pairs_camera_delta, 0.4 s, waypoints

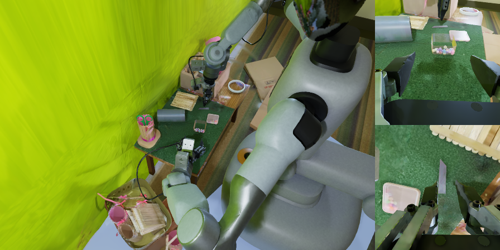R 82 -107 1393, -10 64 76, -2 -77 64, 22. L 26 58 1225, 21 -52 83, 97 17 -14, 70. Camera 1042, 0 -64 -77

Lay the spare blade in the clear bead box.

R: position x=+2 y=+19 z=+18 rotation rx=+0.2 ry=+2.1 rz=+2.0 grip=-1 | L: position x=+0 y=+0 z=+0 grip=+1
